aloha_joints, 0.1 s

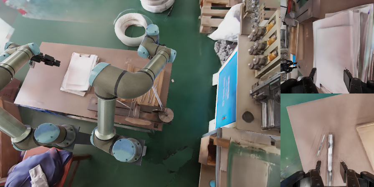R joints 76 -53 86 -124 -90 -90, 696 -276 30, 0 0 -100, -97 23 0, 40. L joints 116 -64 97 -94 -138 38, 487 406 134, 3 -81 -58, -2 58 -81, 55. Camera 40 -428 1130, 30 17 -94, 20 -97 -11
[2.028, -1.116, 1.698, -1.640, -2.414, 0.672, 0.62, 1.322, -0.921, 1.504, -2.166, -1.573, -1.574, 0.45]

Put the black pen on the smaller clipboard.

[2.028, -1.116, 1.698, -1.640, -2.414, 0.672, 0.63, 1.322, -0.916, 1.506, -2.171, -1.574, -1.574, 0.45]
